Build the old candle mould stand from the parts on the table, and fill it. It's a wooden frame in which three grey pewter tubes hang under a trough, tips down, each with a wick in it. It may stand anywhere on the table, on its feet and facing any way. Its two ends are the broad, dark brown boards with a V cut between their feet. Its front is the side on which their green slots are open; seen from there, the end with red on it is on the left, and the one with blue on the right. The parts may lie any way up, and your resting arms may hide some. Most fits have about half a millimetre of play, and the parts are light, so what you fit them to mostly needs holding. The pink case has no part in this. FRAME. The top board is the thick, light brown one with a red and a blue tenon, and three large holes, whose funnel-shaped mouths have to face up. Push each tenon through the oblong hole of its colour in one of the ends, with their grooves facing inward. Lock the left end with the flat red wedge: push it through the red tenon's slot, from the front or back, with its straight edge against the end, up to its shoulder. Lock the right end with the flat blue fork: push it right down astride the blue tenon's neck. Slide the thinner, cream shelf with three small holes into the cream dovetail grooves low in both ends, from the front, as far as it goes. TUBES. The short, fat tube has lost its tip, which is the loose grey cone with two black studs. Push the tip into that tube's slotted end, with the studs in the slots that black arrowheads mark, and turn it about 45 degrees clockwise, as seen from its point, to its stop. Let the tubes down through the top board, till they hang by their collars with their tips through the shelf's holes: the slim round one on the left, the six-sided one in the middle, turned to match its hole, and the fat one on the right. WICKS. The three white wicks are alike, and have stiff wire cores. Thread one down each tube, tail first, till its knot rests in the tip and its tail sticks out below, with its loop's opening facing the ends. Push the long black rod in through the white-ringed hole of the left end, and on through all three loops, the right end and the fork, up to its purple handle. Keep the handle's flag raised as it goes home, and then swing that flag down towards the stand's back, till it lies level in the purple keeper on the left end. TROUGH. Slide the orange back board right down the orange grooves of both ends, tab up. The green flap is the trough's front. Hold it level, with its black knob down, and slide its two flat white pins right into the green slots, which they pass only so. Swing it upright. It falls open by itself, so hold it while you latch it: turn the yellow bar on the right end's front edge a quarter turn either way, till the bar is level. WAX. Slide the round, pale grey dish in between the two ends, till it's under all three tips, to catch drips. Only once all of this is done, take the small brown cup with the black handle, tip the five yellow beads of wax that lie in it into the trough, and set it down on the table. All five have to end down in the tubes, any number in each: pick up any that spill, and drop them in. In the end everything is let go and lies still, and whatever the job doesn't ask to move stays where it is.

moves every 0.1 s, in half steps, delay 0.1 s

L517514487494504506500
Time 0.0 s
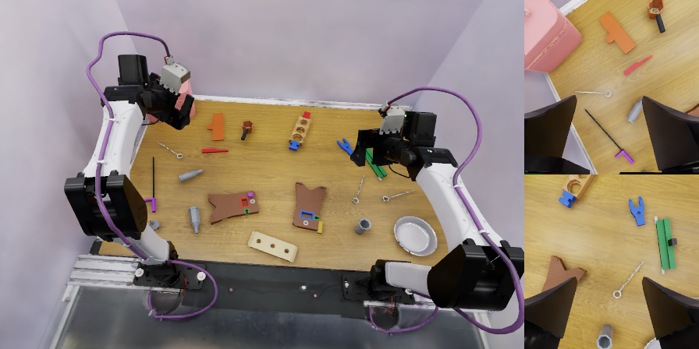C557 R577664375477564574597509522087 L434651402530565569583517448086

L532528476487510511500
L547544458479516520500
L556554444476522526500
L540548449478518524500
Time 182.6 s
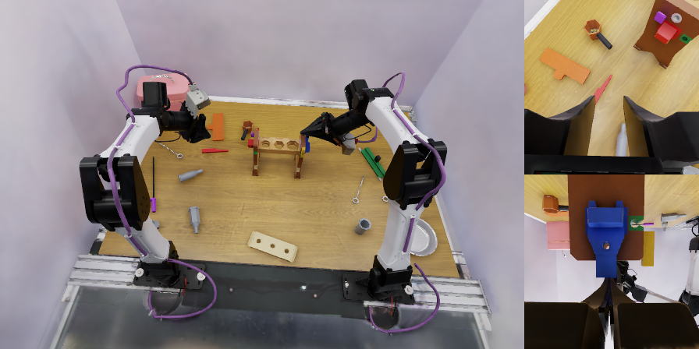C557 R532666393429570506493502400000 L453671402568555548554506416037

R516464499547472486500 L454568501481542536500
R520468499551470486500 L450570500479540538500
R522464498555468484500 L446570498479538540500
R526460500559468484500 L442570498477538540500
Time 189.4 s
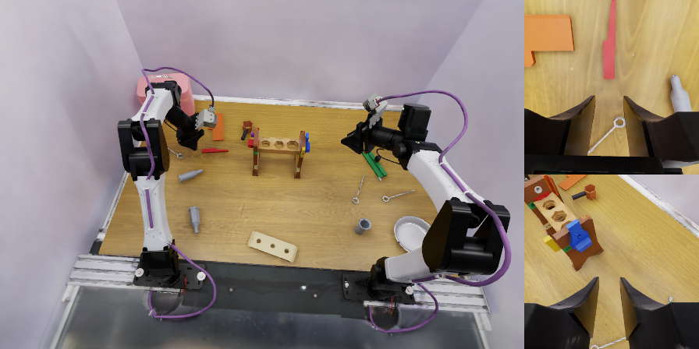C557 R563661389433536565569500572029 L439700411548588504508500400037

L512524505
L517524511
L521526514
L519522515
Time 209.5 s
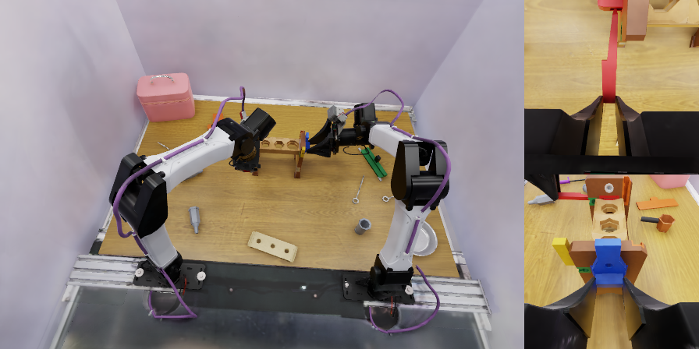C557 R536680395402517506506499600034 L487681372503589546600500493016

L505498514
L505496514
L505496514
L509494511
L511490509506500498490
L511490509
L511490509
L509492509
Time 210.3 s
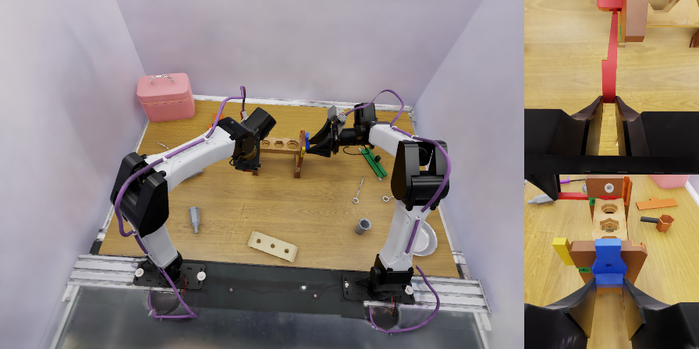C557 R536680395402517507507499600034 L487681372503589546600500493016

L504492504
L502492496
L500492494
L500494494
L500494494
L500494496
L498494496
L496494498
L496494498
L496494498
L496494498
L496494498
L496494498
L498494498
L498496498
L498496498
L498496498
hold
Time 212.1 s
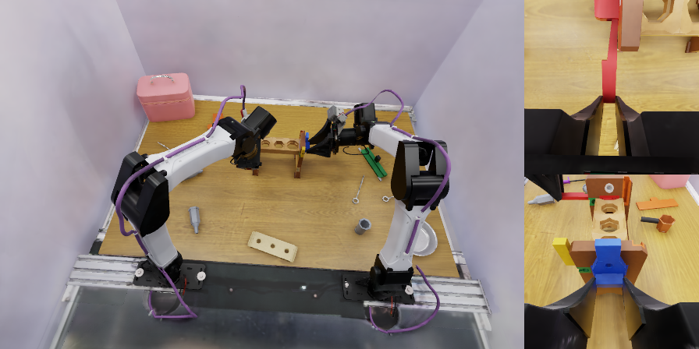C557 R536680395402517506506499600034 L488680374504588548600499493016

hold
hold
hold
hold
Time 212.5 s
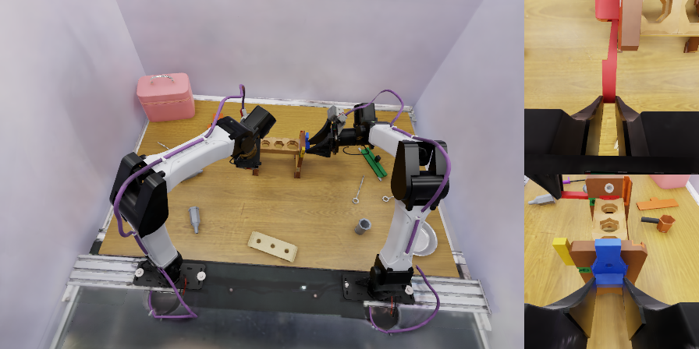C557 R536680395402517506506499600034 L488680374504587549600499493016

L499500520506498500490
L501498540514496497490
L504494552518494497490
L511492561520496495490
L511492567518496495490
L513494569516496495490
L515496571514496495490
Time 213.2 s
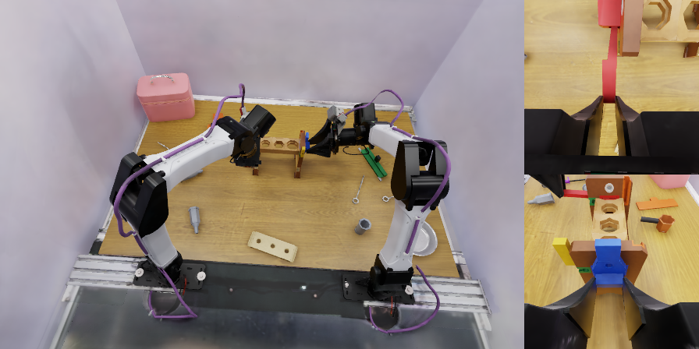C557 R536680395402517507507499600034 L488679375504586551600500494016

L514496577514496493490
L514498579514496493490
L514498581514496493490
R498500496 L516490587519494489490
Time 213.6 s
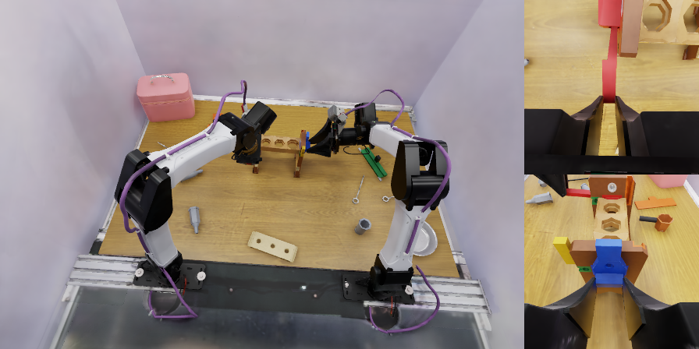C557 R537680396402517507507499600034 L488679378503586550600501493016

R498500496 L519482593525492486490
R498500494 L519478595529490484490
R498500494 L521472601533488484490
R498500494 L521472597533488484490
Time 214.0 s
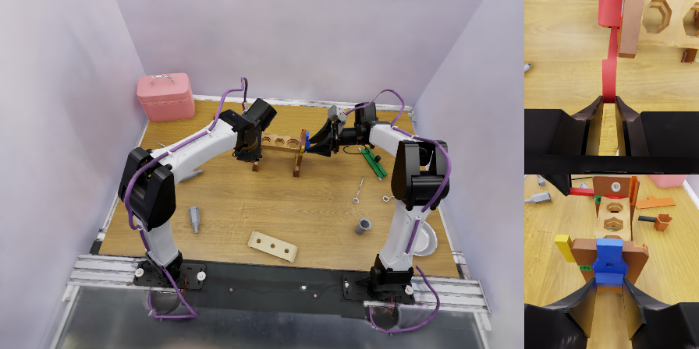C557 R537680396402518508507498600034 L488679380503586550600501493016

R498500494 L521472595533490484490
R495500492 L518482577525492486490
R495498492 L517490565519494489490
R495500492 L516496555515494491490
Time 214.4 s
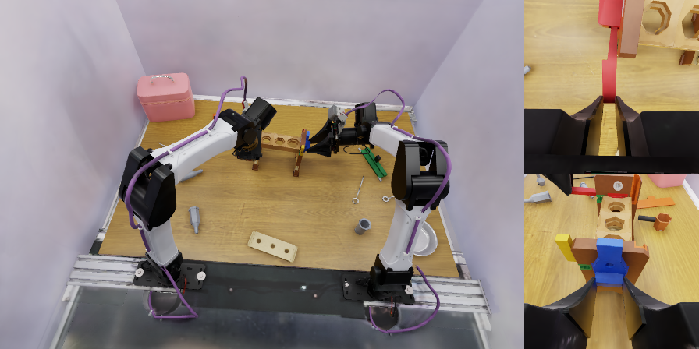C557 R537680396402518508508498600034 L488678381503586551600501493016

R495498492 L515500547513496491490
R495500492 L515502545511496491490
R495500492 L515504541510496493490
R496498494 L513508535508498493490
R496498494 L512510531506498496490
R496498494 L510514525502498496490
R496500494 L510516521500500496490
R496500494 L510516521
R496498494 L510516521
R496498494 L510516521
R496500494 L510516521
R496500494 L510516521
R496500494 L509514519
R496500494 L509510517
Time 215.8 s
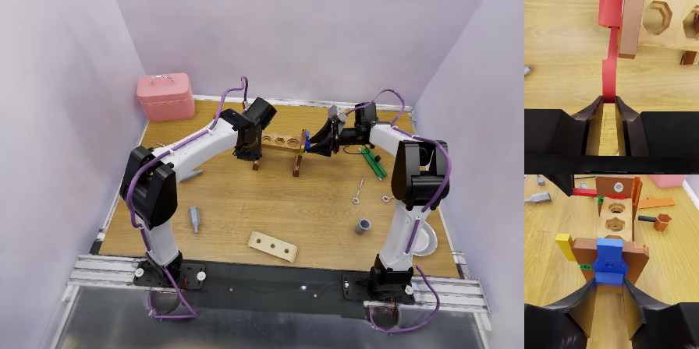C557 R537680396402518508508498600034 L488679382503586550600501493016

R496500494 L509510515
R496500494 L509510515
R496500494 L509508513
R496500494 L509508513
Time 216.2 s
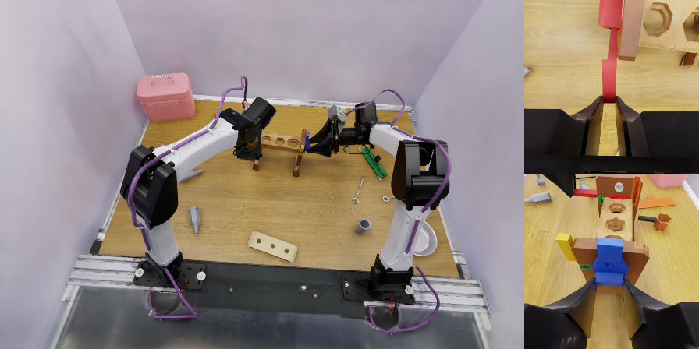C557 R537680396402518508508498600034 L488679382503586550600501493016

R496500494 L509508511
R496500494 L509508511
R496500494 L509506511
R496500494 L511498517512498495490
R496500494 L514488523521496492490
R496500494 L513480543527492490490
R496500494 L515472563533490488490
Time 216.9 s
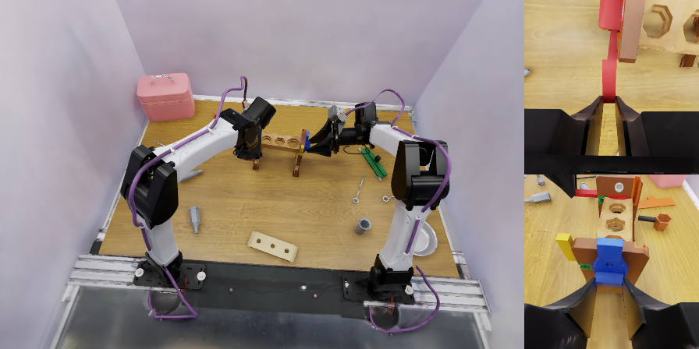C557 R537680396402518508508498600034 L488680382503586551600500493016

R496500494 L515464563531490486490
R496500494 L515456569533490486490
R496500494 L518448577539488483490
R496498494 L518438587545486481490
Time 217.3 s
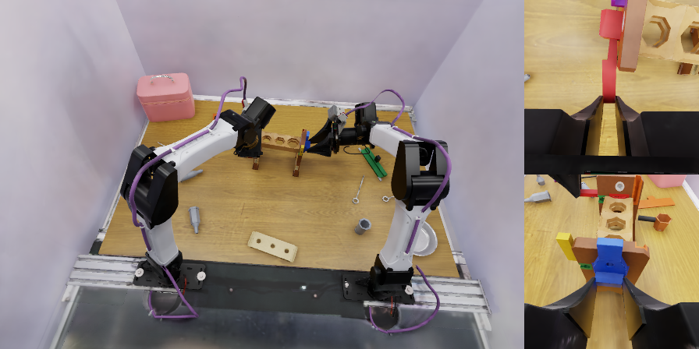C557 R537680396402518508507498600034 L489680385503584554600500494016

R496500494 L518438585543486481490
R496500494 L520438581543486481490
R493500492 L519450563533488484490
R493500492 L519462545525490486490
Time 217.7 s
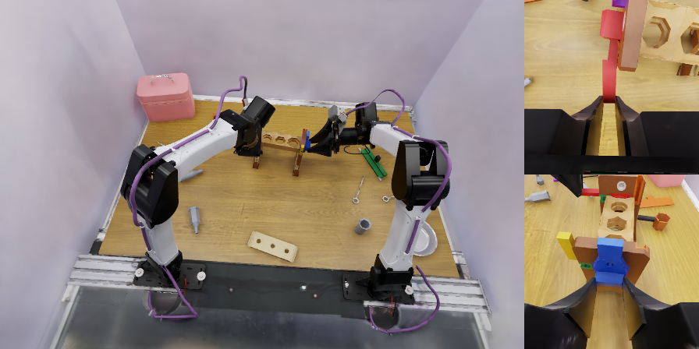C557 R537680396402518508508498600034 L489680386504583555600500493015

R493500492 L516472531519492489490
R493500492 L516480521515494491490
R493498492 L513484515511494491490
R493500492 L513488509508496493490
R493500492 L510492501506496494490
R493498492 L510496497504496496490
R493498492 L508500493502498496490
R493500492 L507502487498498498490
R493500492 L507506483
R493500492 L504508478494500498490
R493500492 L505508480
R493498492 L505508480
R493500492 L505508480
R493500492 L505508480
R493498492 L505508480
R493500492 L505508480
R493500492 L505508480
R493500492 L501508482
R493500492 L499506484
R493500492 L501506486
R496500494 L501504486
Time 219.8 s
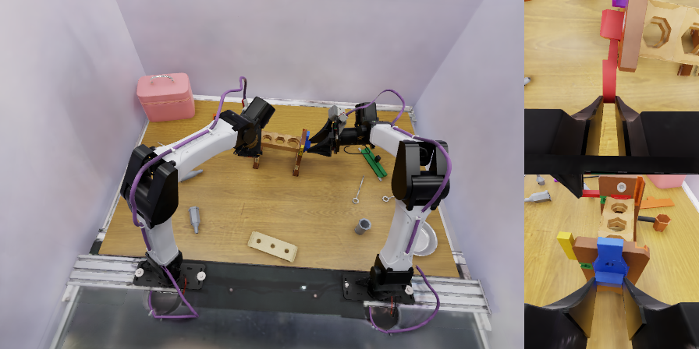C557 R537680396402517508507497600034 L489680386504584555600500494015

R496500494 L501504488
R496500494 L501504488
R496500496 L501504490
R496500496 L499504492
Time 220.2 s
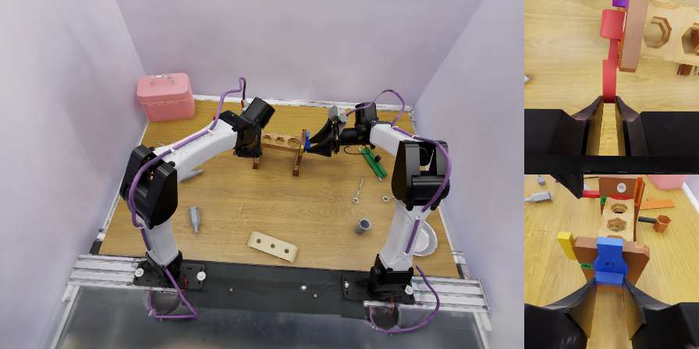C557 R537680396402517507507497600034 L489680385504584555600499494015

R496500496494498500490 L500502494
R496502496494498500490 L500502494
R496502496494498500490 L500502494
R496500500
